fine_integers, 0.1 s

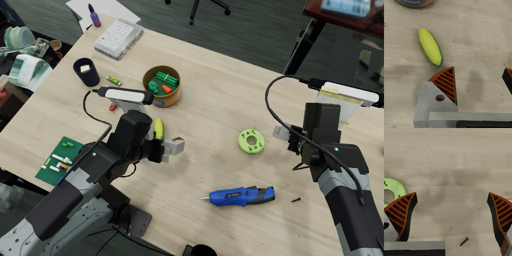R 383 -180 161, 57 -13 -81, -2 -99 15, 108. L 232 198 124, 63 -15 -77, 7 -97 24, 74. Camera 4 10 796, 40 17 -90, 41 -91 1
38283,-18049,16083,28538,462,9006,10840,23244,19792,12414,27616,2159,9596,7427

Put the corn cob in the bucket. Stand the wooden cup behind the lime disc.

41391,-25852,15563,26811,-3742,10052,10840,26355,23792,12027,29404,7286,8491,7392
